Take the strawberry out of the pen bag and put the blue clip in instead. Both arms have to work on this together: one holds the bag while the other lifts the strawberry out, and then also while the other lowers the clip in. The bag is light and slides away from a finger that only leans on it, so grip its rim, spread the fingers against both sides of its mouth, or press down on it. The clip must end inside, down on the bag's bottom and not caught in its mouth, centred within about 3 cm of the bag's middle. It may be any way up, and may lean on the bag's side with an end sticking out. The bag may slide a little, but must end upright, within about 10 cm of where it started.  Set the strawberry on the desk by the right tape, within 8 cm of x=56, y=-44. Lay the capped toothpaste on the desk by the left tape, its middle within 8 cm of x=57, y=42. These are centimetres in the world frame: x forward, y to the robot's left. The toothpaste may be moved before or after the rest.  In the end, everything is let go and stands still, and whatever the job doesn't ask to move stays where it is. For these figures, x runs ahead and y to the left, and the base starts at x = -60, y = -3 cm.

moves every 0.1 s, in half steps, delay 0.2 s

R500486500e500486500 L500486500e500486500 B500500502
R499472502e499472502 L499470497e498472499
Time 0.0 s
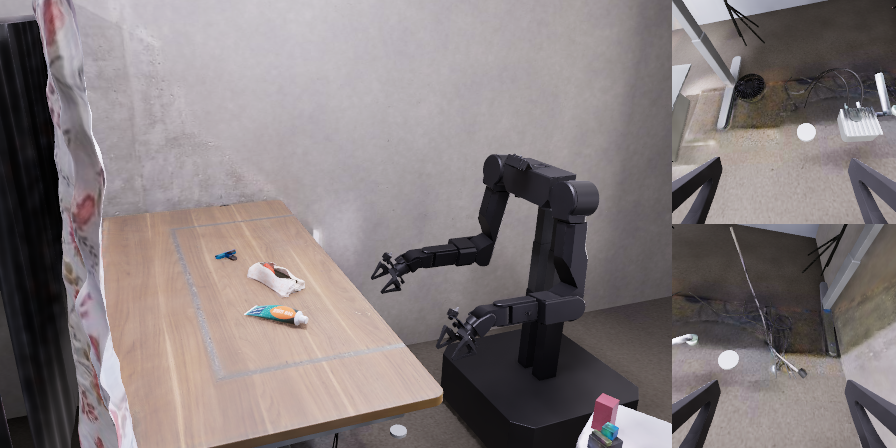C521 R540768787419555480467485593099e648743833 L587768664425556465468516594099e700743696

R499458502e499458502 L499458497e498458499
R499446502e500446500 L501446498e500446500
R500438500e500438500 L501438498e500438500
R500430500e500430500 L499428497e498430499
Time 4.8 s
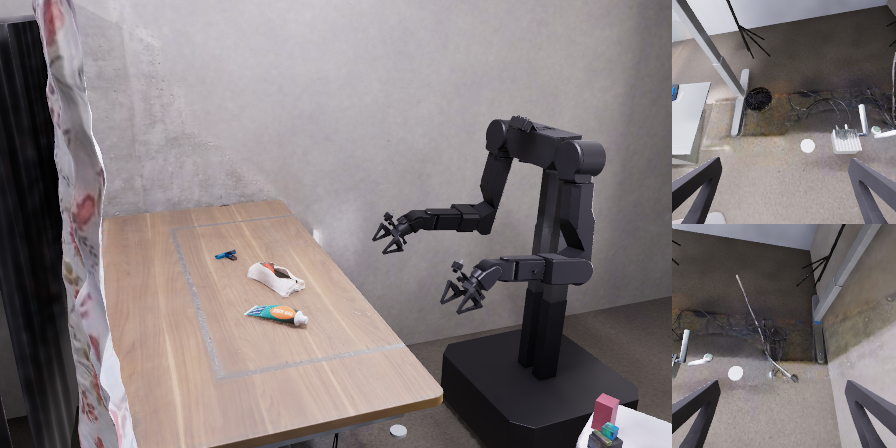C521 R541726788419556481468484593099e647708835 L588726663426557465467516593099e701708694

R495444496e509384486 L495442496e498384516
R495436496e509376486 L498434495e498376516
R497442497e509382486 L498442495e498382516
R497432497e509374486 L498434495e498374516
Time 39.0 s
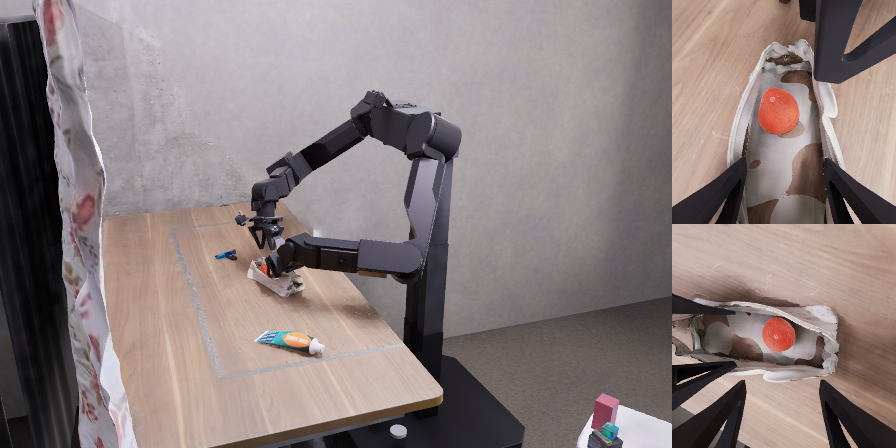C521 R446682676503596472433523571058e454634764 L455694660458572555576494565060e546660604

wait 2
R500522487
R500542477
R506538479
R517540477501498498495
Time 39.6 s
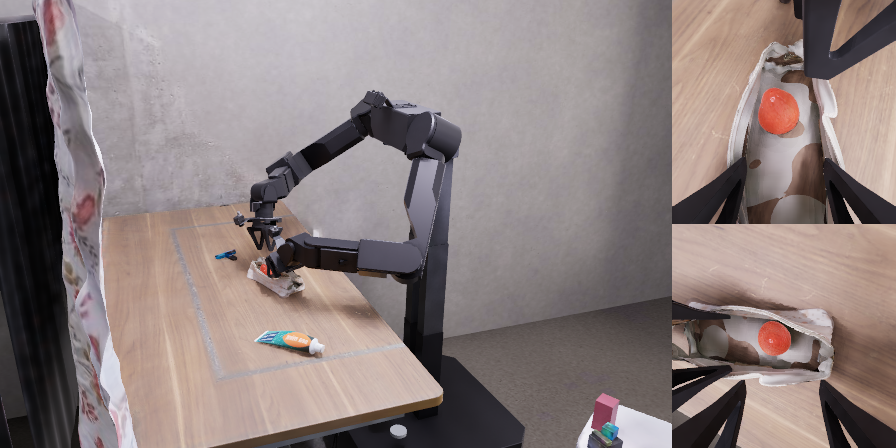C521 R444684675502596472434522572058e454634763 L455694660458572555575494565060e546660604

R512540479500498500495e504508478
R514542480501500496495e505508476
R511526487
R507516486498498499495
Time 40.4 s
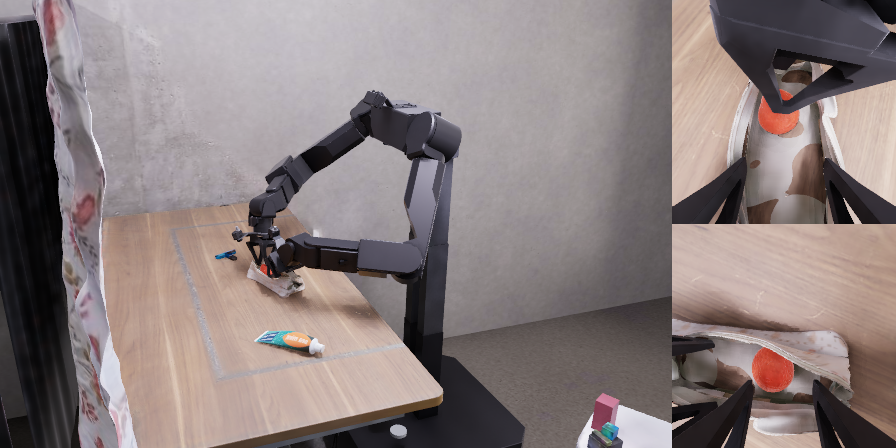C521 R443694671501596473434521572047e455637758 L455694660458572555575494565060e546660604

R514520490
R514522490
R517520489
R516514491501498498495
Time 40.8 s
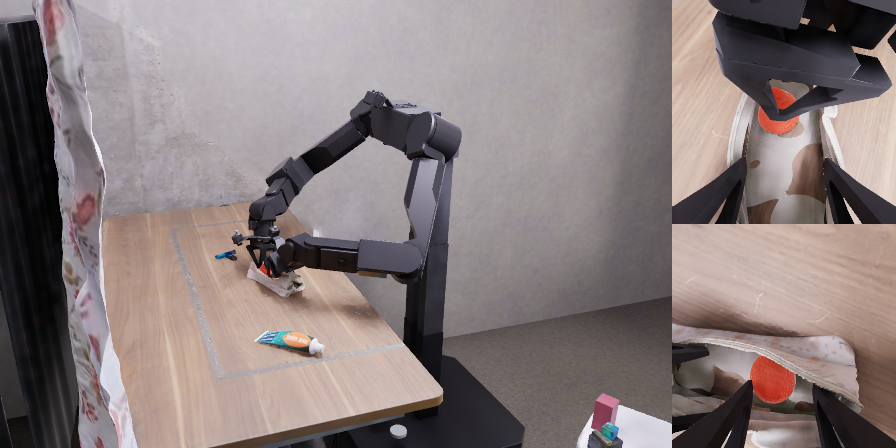C521 R444697670502596473434522572047e456638757 L455694660458572555575494565060e546660604

R514508492499498497495
R514508492499498497492
R511508493500500500492
R513506494500500500492
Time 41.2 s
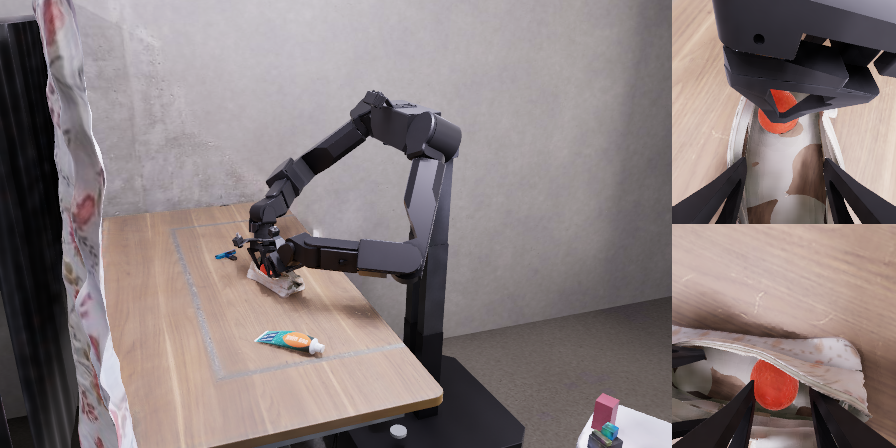C521 R444698669502596473433522571040e456639756 L455694660458572555575494565060e546660604

R513504494499498497492
R508500496498498499492
R503500497500500500492
R504500500500500500495
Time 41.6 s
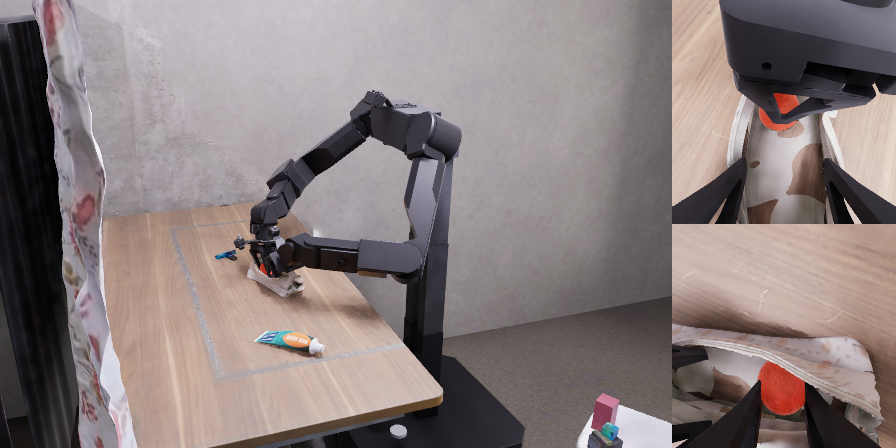C521 R445699669503596473433522571031e456639756 L455694660458572555575494565060e546660604

R505500498500500500495
R504500500500500500506
hold
hold
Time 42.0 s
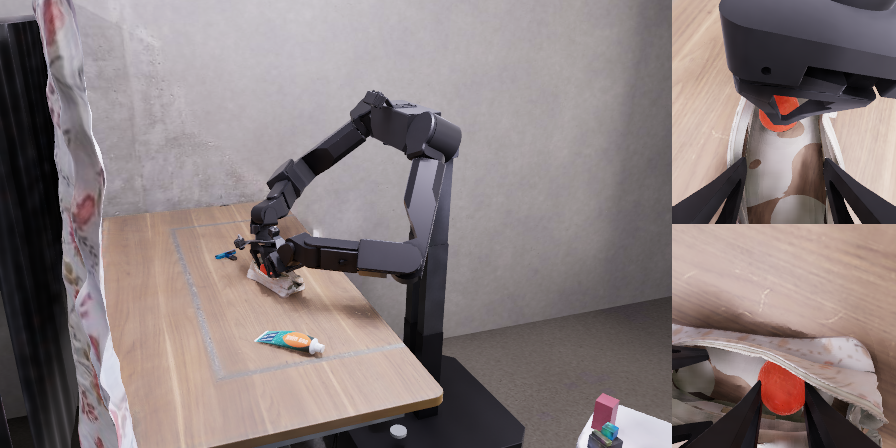C521 R445699669503596473434522571031e457639756 L455694660458572555575494565060e546660604

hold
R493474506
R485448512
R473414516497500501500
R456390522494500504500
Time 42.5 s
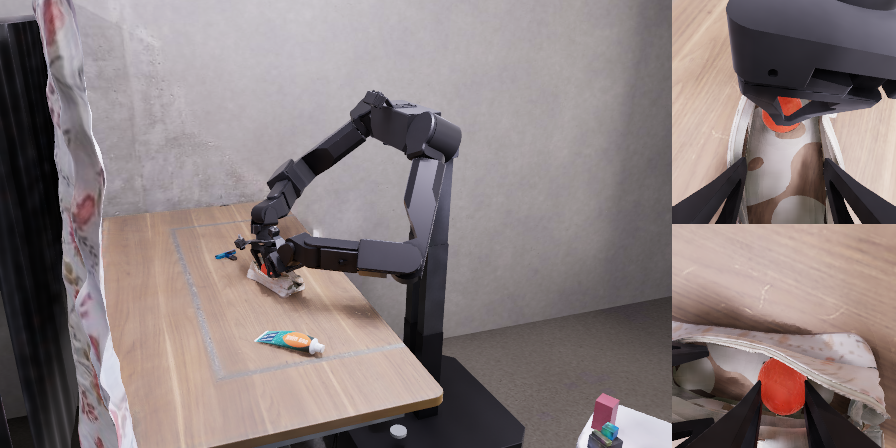C521 R447698669505596474434522572031e456639756 L455694660458572555575494565060e546660604

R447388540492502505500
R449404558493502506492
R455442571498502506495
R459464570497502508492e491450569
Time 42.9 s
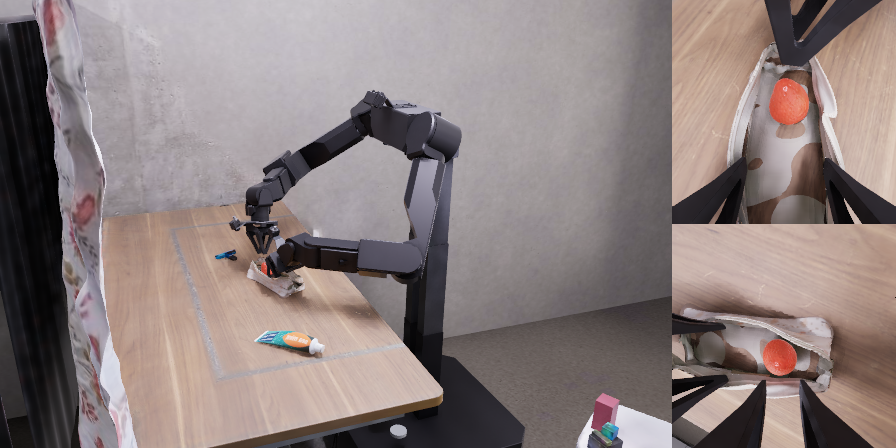C521 R442684676505596474434523571024e453632763 L455694660458572555575494565060e546660604

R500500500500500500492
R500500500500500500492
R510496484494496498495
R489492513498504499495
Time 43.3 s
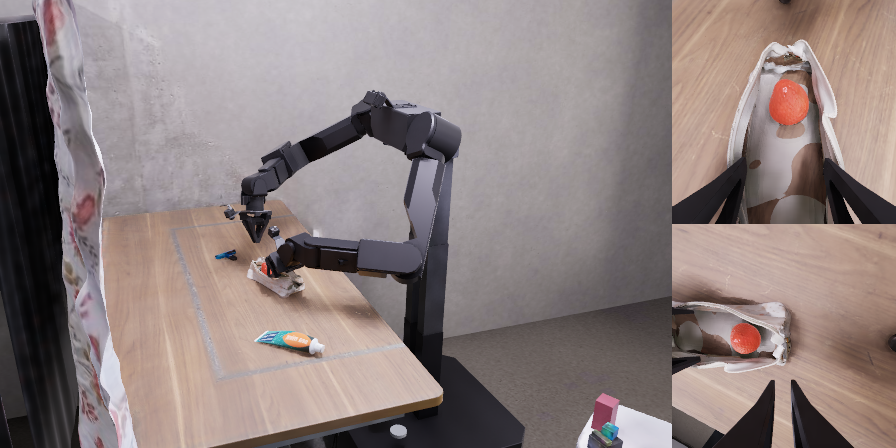C521 R438681684504596473435523572011e452626772 L455694660458572555575494565060e546660604

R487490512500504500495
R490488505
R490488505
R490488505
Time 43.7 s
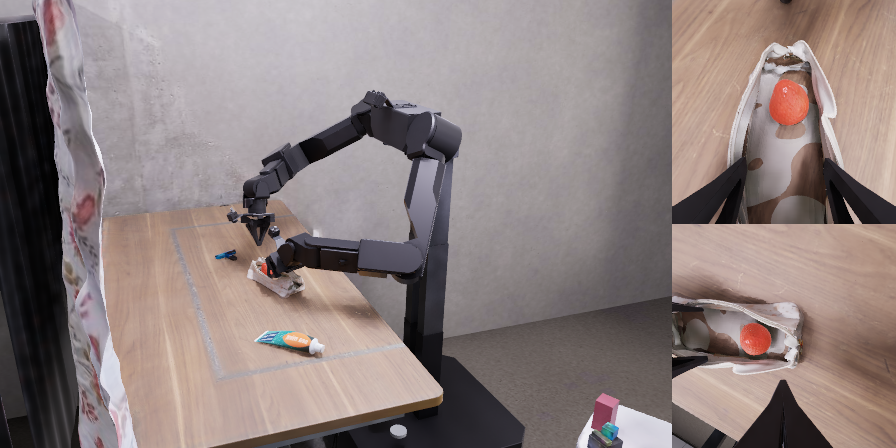C521 R439682683505596473434524571000e452627771 L455694659458572555575494566060e546660604

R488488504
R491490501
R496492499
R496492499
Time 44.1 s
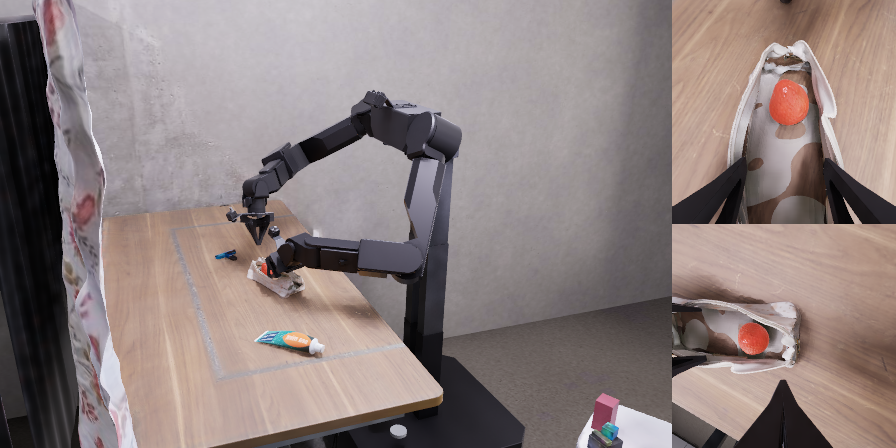C521 R439682684505596472434524571000e452627771 L455694659458572555575494566060e546660604

R502500488506500500520
R507508477511500498520
R517516461514496497527
R521526461517496495515
R516528470516498497521e486478435
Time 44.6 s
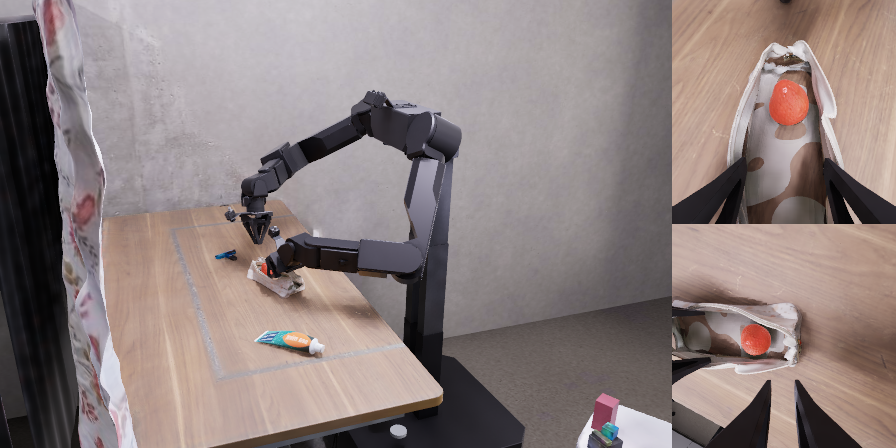C521 R439681682507597476436523573021e451626768 L455694660458572555575494565060e546660604

R510526472516500497514e487472438
R508534479515498499510
R511546476511498500500
R513552488506500500500
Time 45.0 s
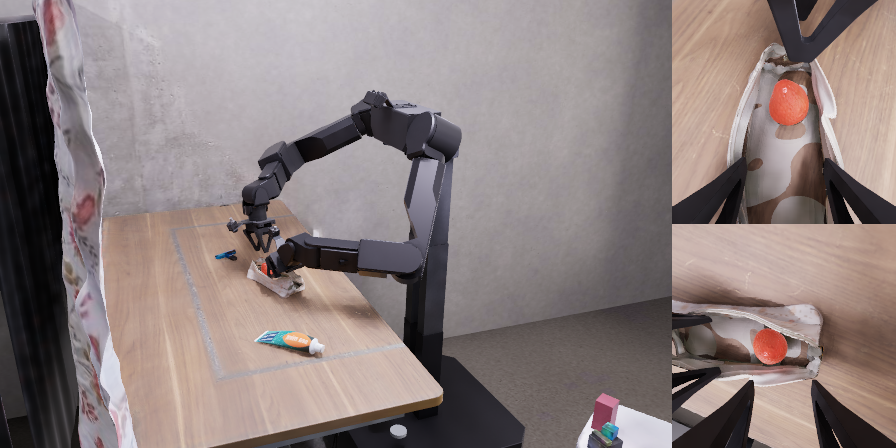C521 R442685676510598485436518574045e449623757 L455694660458572555575494565060e546660604

R513552494
R515550501e506510485
R510534502e500498483
R510526502507496498500
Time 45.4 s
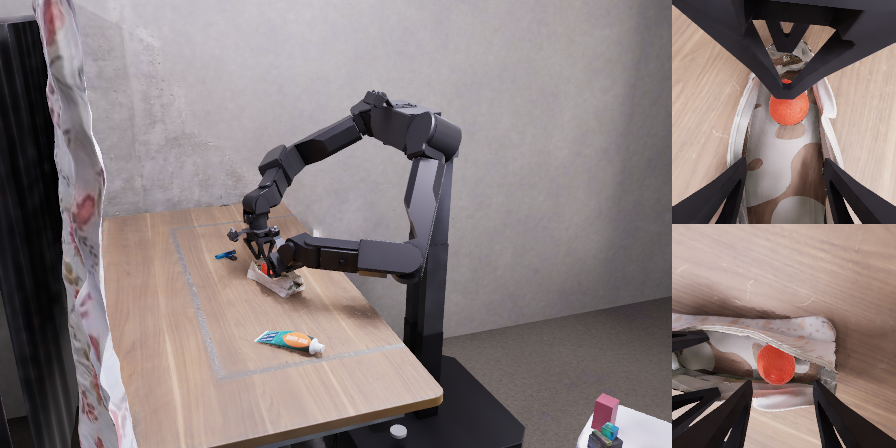C521 R443691673509599486436517575048e450625752 L455694660458572555575494565060e546660604

R502518494
R504524495
R509530499
R510532502
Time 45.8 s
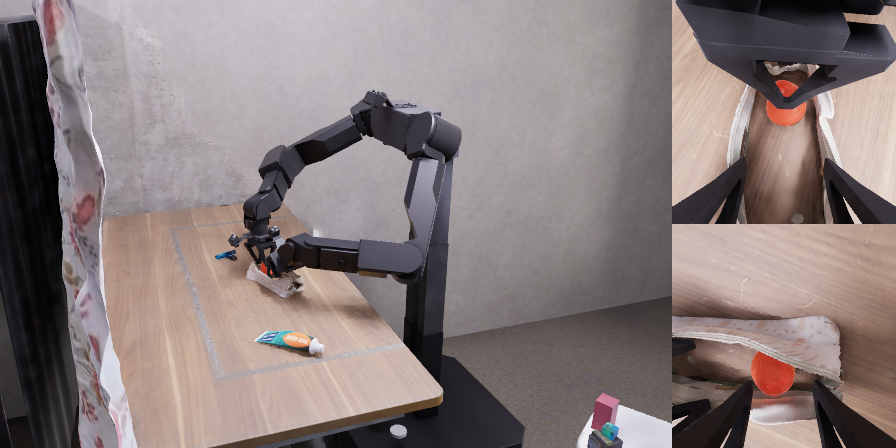C521 R443694672510599487436516575048e450625751 L455694660458572555575494565060e546660604

R512536502
R511540504
R512538507505500498495
R514538509505500498495
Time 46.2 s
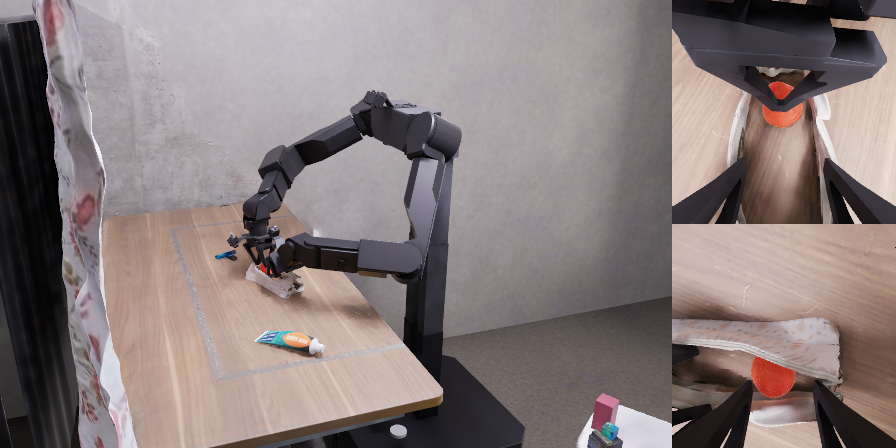C521 R443695671509599486435516575048e450625750 L455694660458572555575494565060e546660604

R516538510505500498492
R517538511506500496492
R519538511508500496492
R522538510508500496492
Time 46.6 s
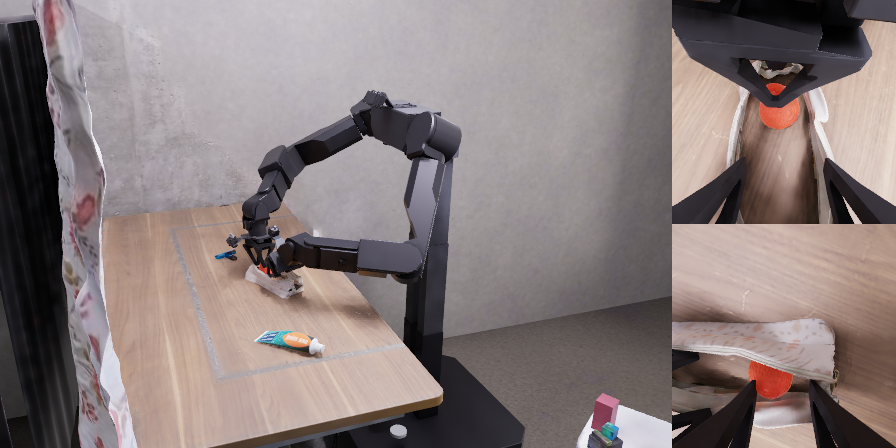C521 R442695671508599485436516575039e450625750 L455694660458572555575494565060e546660604

R524536509506498496492
R525536507506496496492
R525536507506496496492
R524536509506498496492
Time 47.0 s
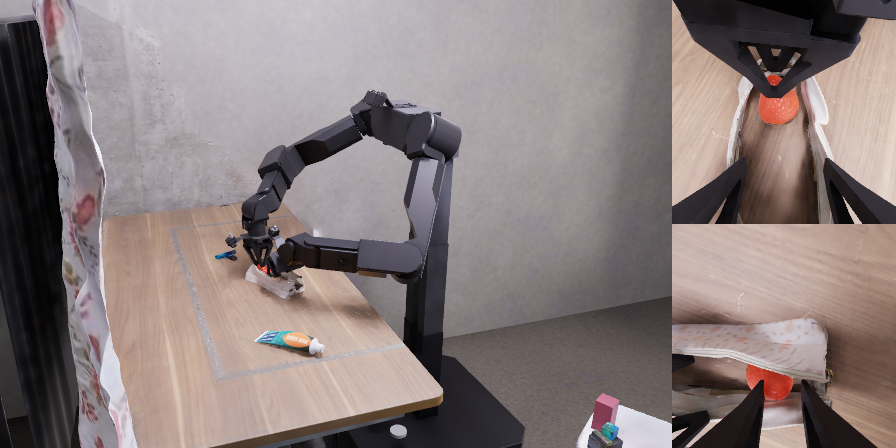C521 R441695671507599486436516576027e450625750 L455694660458572555575494565060e546660604

R520536514508500496492
R519534513508500496492
R518534515508498496493
R518534515506498496495
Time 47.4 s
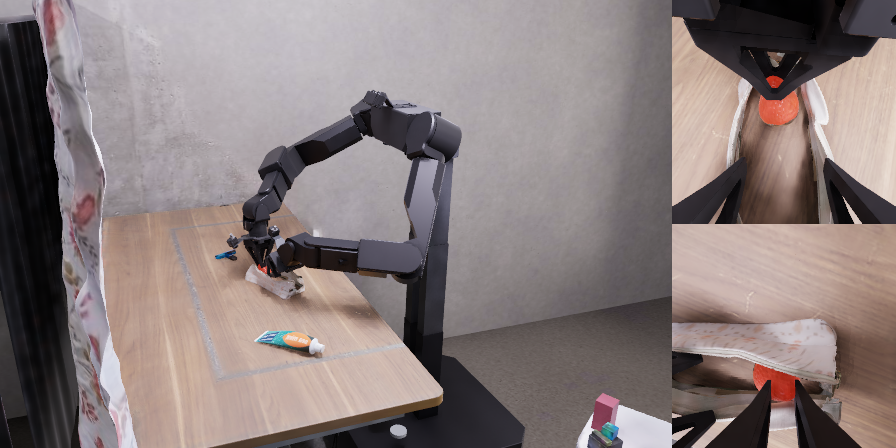C521 R442695670508599485435516575017e450626749 L455694660458572555575494565060e546660604

R516534514508500496495
R518534515508500496506
R518534515506498496500
R516534514508500496500
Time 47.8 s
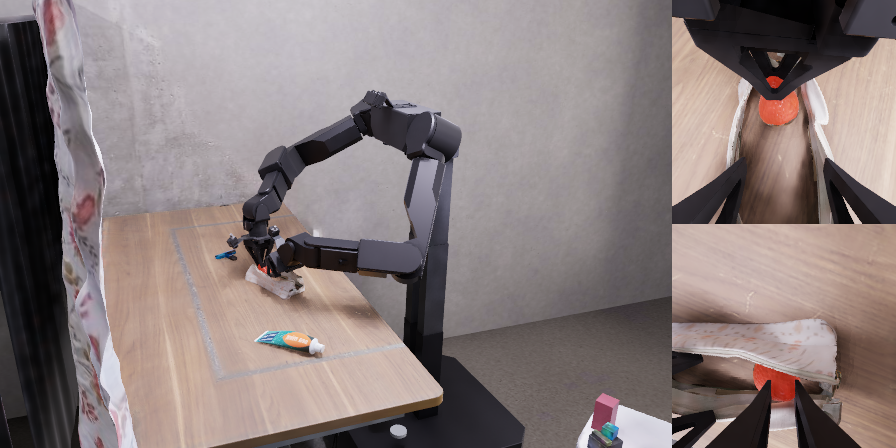C521 R442695670508599485435516574017e450626749 L455694660458572555575494565060e546660604

R518536515508500496500
R516534514508500496500
R515534516508500496500
R516534514508500496500
R518536515508500496500
R515536516508500496500 L500502496500498500500
R515534516507500498500 L499502491500494500500
R516534514508500496500 L500502487501494498500
R518534515506498496500 L505506487501494498500
R508522514505496498514 L505506487
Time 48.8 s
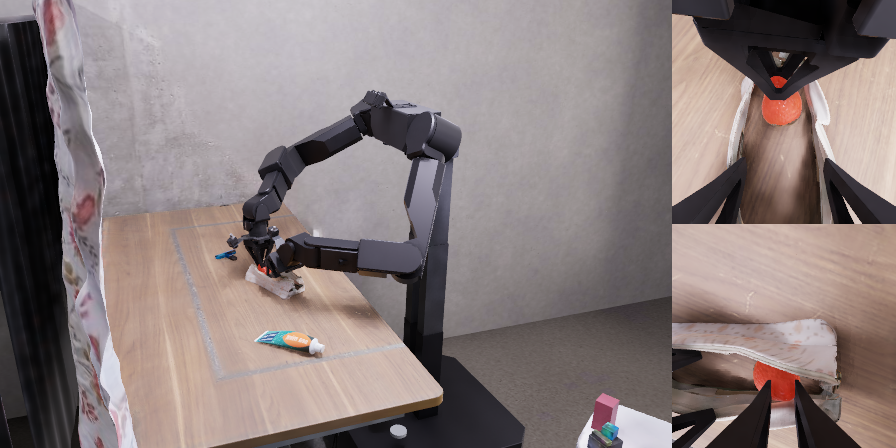C521 R442695670508599485435516575017e450626749 L454694659457572555574494567060e546660604

R500512513503494497500 L508504490
R491506512503496499496 L507504492
R485498512502498501492 L507504492
R486496508500498500495 L507504492
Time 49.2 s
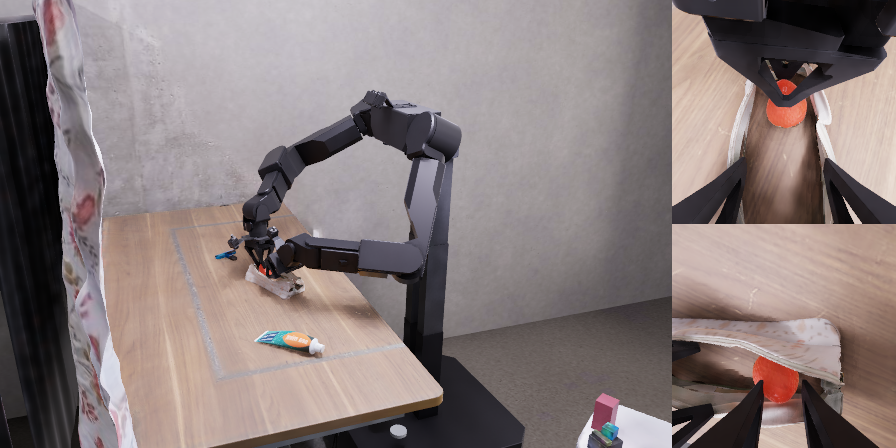C521 R443695670510598485433517572027e450626749 L454694659456572554573493568060e547660604

R492498505502500501509 L507504492
R499502502502502501508 L507504494
R505502498502500501514 L503504497
R510502495502500501510 L503504499
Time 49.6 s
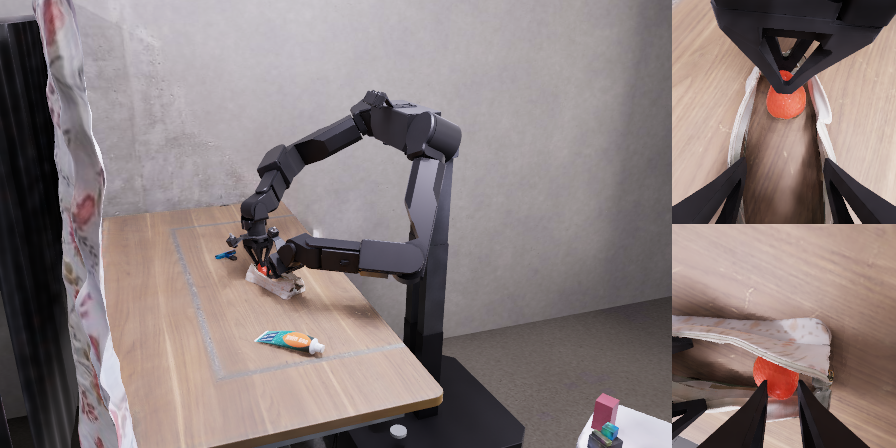C521 R442695671510598485432518571025e450625750 L455694658456572554573493568060e547660604

R514500492502498501514 L503504499
R516500491500498500509
R515500488499496502505
R517500489e498492489
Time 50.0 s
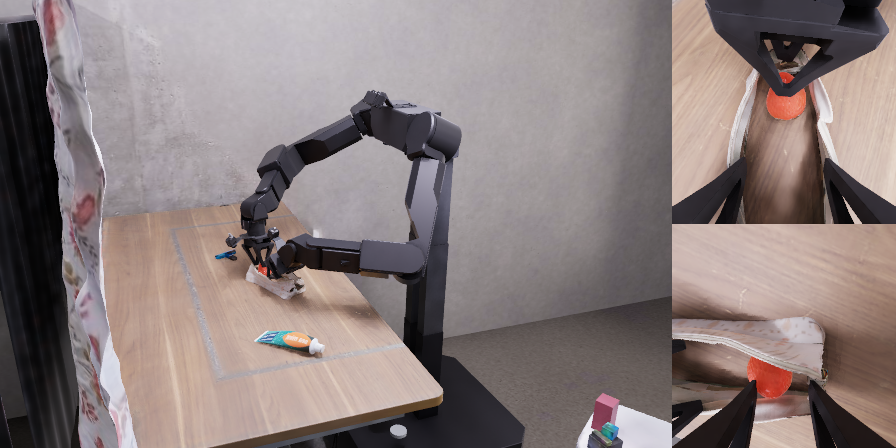C521 R441695672509599486434517574042e449625750 L455695658456572554573493568060e547660604

R516500491e498492489
R513500494
R511502493
R513504494
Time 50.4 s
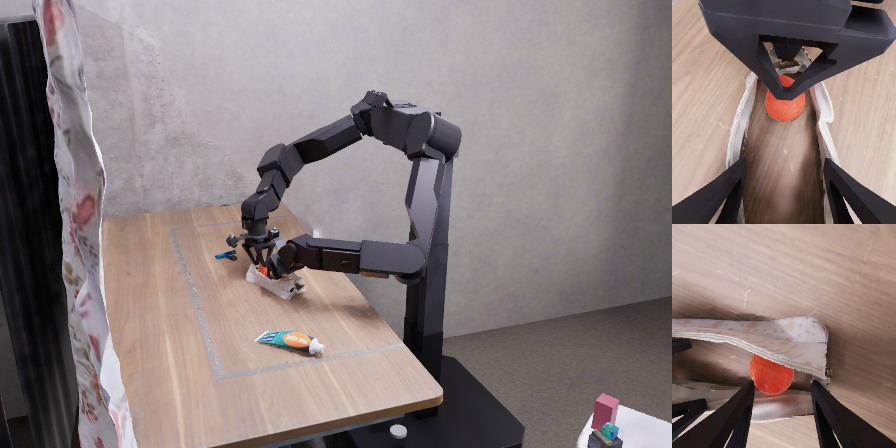C521 R442694671509598485434517573045e449624750 L455695658456572554573493568060e548660604

R513502494
R508500496
hold
hold
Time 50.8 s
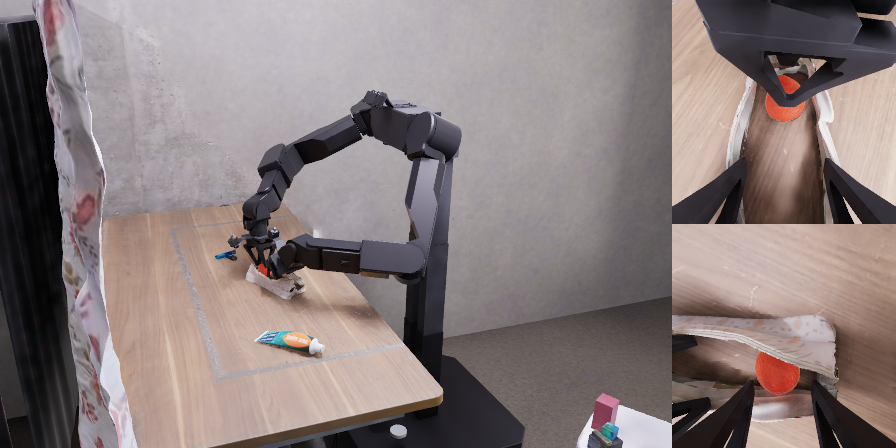C521 R443694670510599486433517572045e449624749 L455695658456572554573493568060e548660604

hold
R504504495503500499500
R510510491
R508518490
R503524497
R496524505
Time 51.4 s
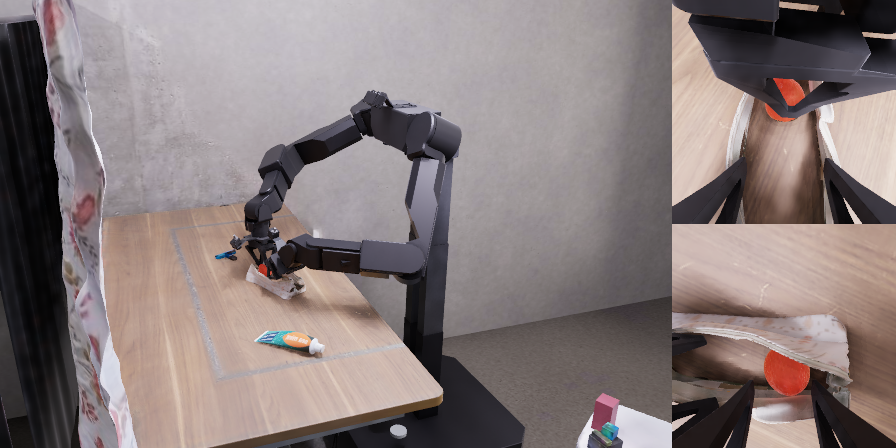C521 R445695668510599486432517571045e449624747 L455695658456572554573493568060e548660604

R499528508
R500528504
R502526505
R502528507
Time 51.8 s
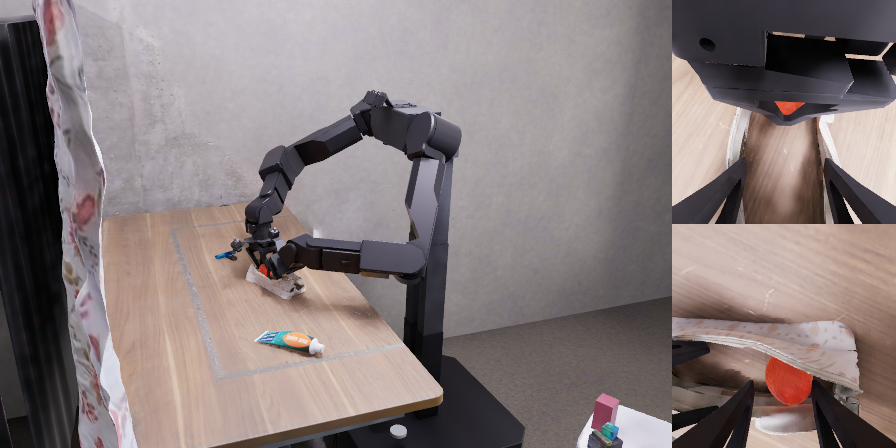C521 R445696667510598485432517571045e450625746 L455695658456572554573493568060e548660604

R502530507
R501528509
R500524511
R500520513
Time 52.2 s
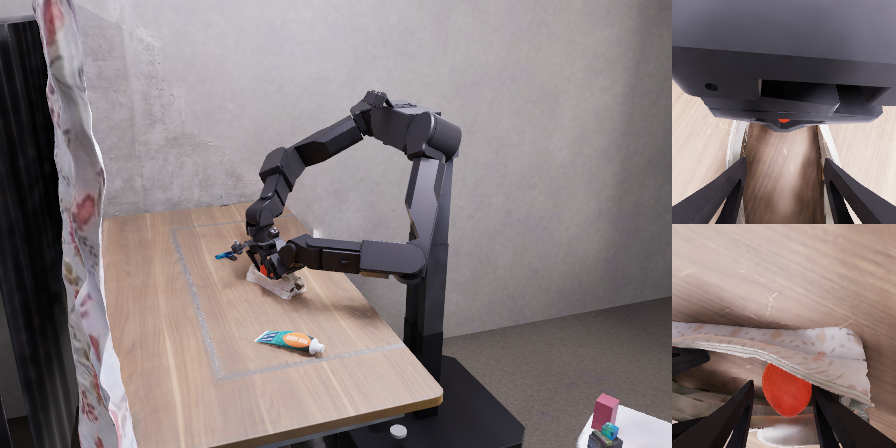C521 R446698666509598485432517571045e450626745 L455695658456572554573493568060e548660604

R498520512
R498520512
R498520512
R500516513
R498512510
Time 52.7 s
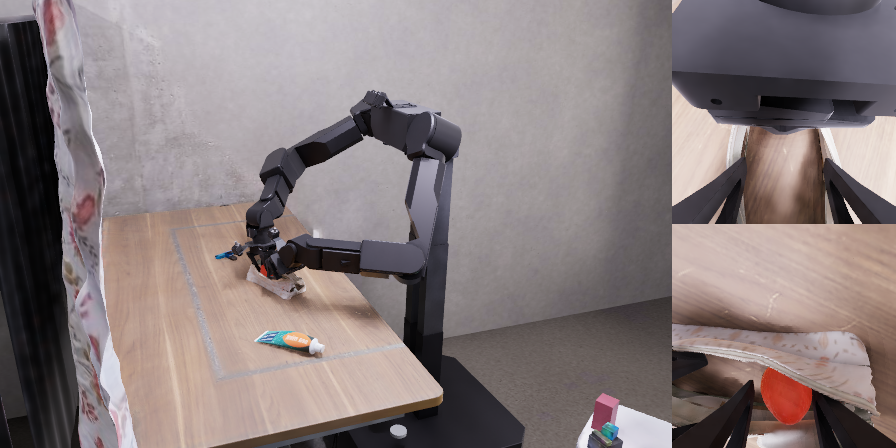C521 R446699666510598485432517571045e451627745 L455695658456572554573493568060e548660604

R499510508
R498510510
R501508503
R506504496
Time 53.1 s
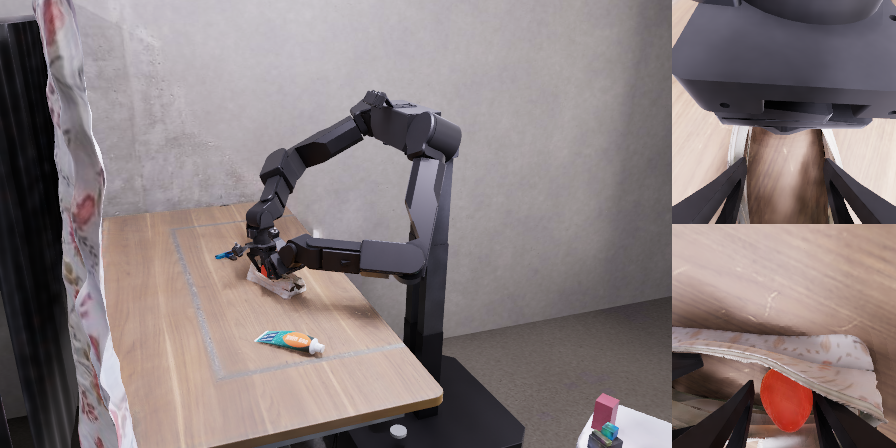C521 R446700666510598486432517571045e451627745 L455695658456572554573493568060e548660604

R505500493
R507500492500498500496
R507500492
R507500492
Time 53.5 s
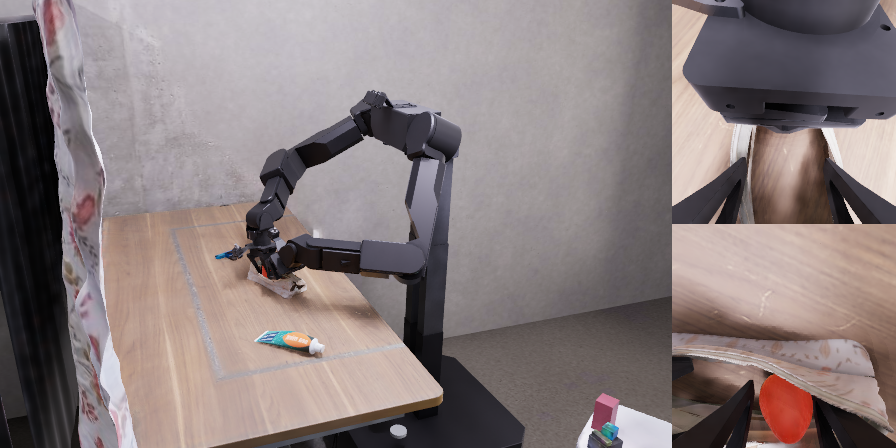C521 R446701667510599487433516572044e451628744 L455695658456572554573493568060e548660604

R510502491
R510502491501498498495
R509500493501498498495
R509500493498498499492
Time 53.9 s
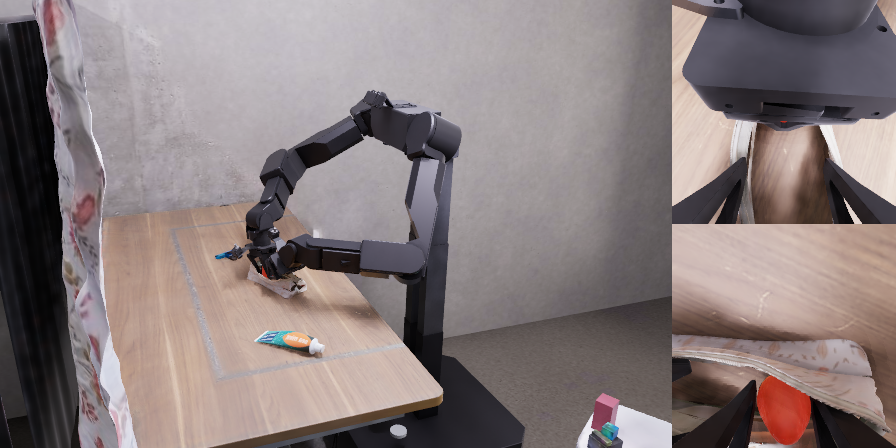C521 R446701667510599487433516573040e451628744 L455695658456572554573493568060e548660604

R512500492498496499492
R512500492499496497492
R511500493499496497492
R509500493500498500495
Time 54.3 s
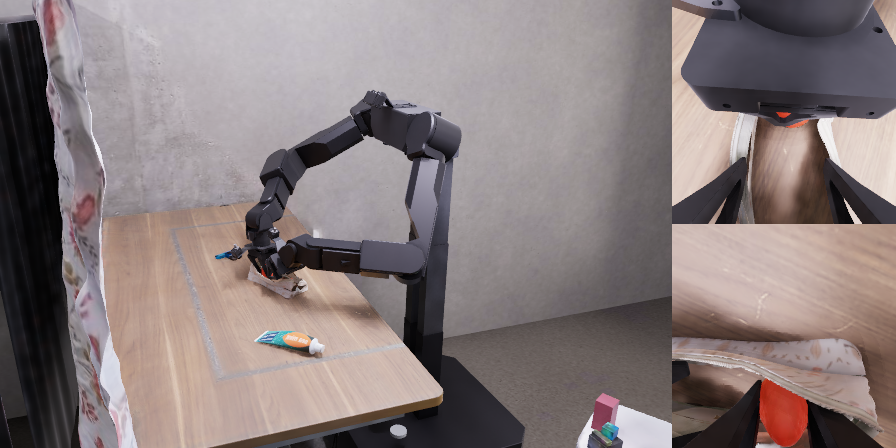C521 R445701667510599487433516573032e451628744 L455695658456572554573493568060e548660604

R508500495500498500495
R511498493498498499506
R508498495
R510498495
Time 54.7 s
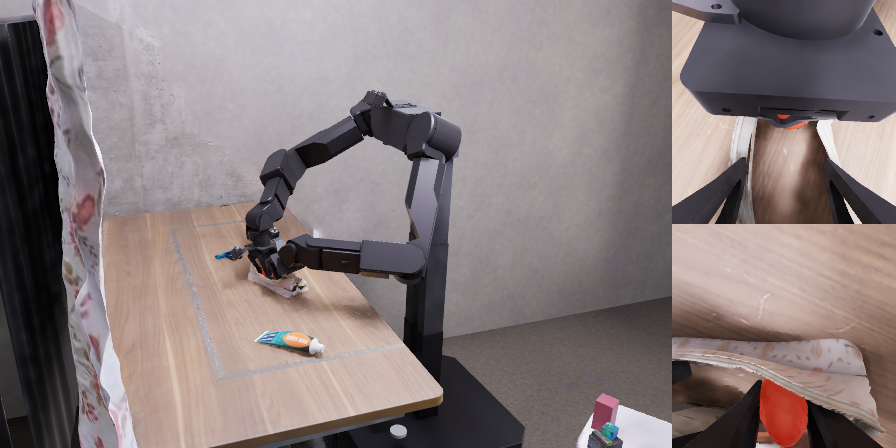C521 R446701667510599487433516573032e451628744 L455695658456572554573493568060e548660604

R508500495
R508500496
R508500496
R508498495
R508500496
R503480499
R497462501
R489436507
R476412506494500504500
R462392511491500507500
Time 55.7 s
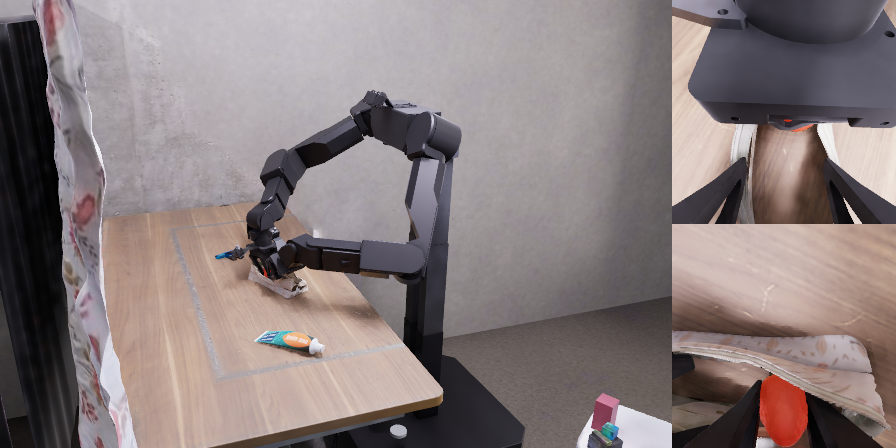C521 R447700667512599489433516572032e451627744 L455695658456572554573493568060e548660604

R465388515489500507500
R465408532489502507500
R461430547491502507500
R465448555494502504500
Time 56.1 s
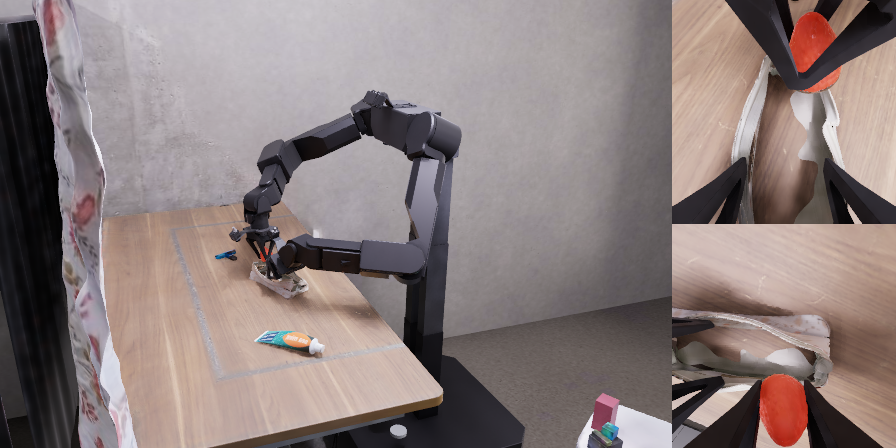C521 R444687672510599488432515572032e448620751 L455695658456572554573493568060e548660604

R462458556493502506500
R463464554493502508500
R462470563493502506500
R470472540494502504500
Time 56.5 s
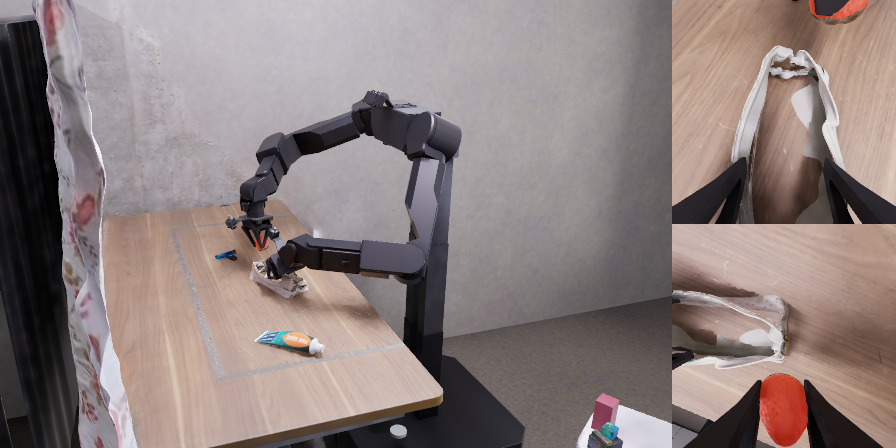C521 R439683684508599488433515572032e447616762 L455695658456572554573493568060e548660604

R470474540493504506500e502470546
R471472545493500506500e505470551
R462474569497502508500
R467476550498504506500
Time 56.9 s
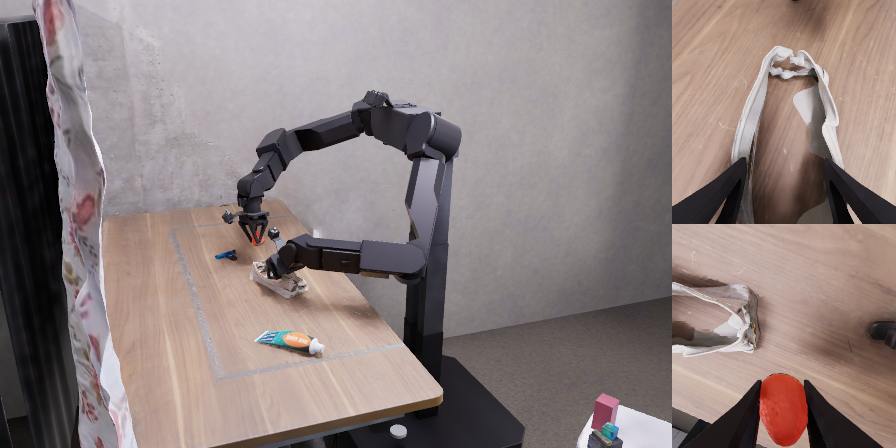C521 R435683694508599486433516573032e448614772 L455695658456572554573493568060e548660604

R473478543496502505500
R473478545495500507500
R461480571497504508500
R468480552497504508500
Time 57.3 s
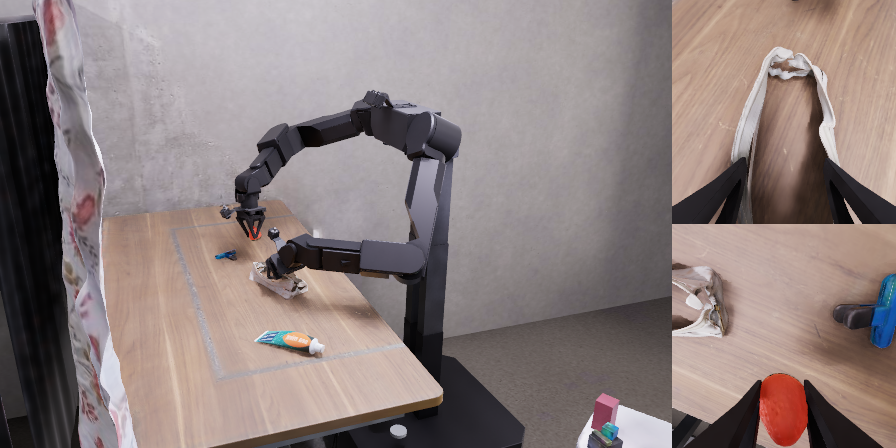C521 R431683704507599486433515573032e450611781 L455695658456572554573493568060e548660604

R470484546498504506500
R471486549496500505500
R460488573497506508500
R463486559500508506500
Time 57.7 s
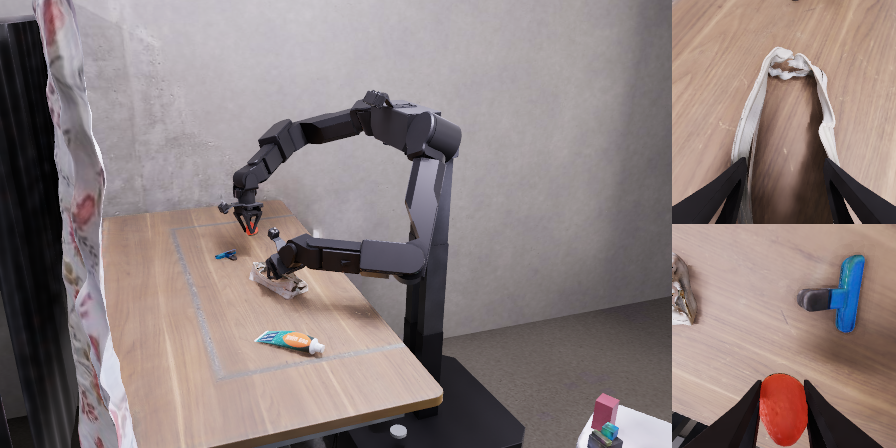C521 R427683714505599486432514572032e452609789 L455695658456572554573493568060e548660604

R463486554500506506500
R463484553497502508500
R456486578499508508500
R460488562500510506500
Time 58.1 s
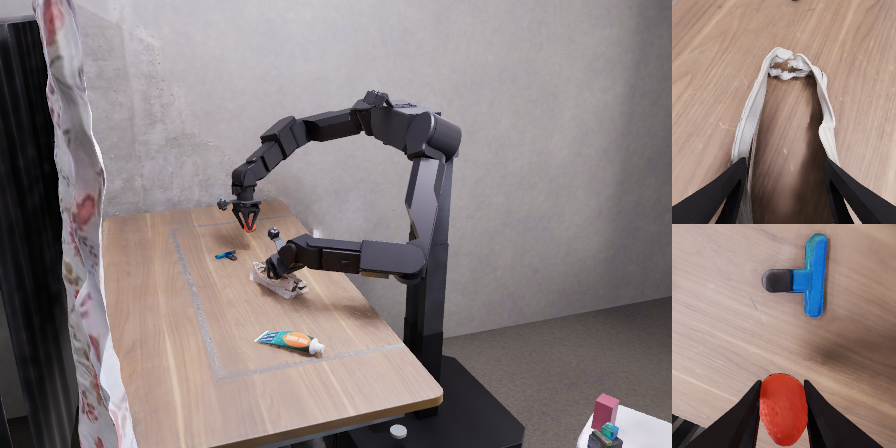C521 R424684725504599485432514572032e455607796 L455695658456572554573493568060e548660604

R463488554500506506500
R463486554497502508500
R456488578499508508500
R460486566500510506500
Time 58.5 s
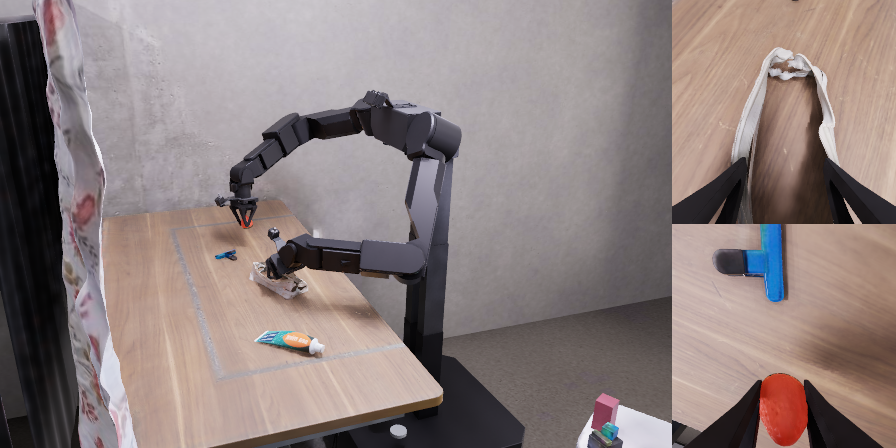C521 R420685735503599485432513573032e458605802 L455695658456572554573493568060e548660604

R463486559500508506500e519498528
R463486559498504506500e521498529
R458486574498508506500
R456478562499510508500
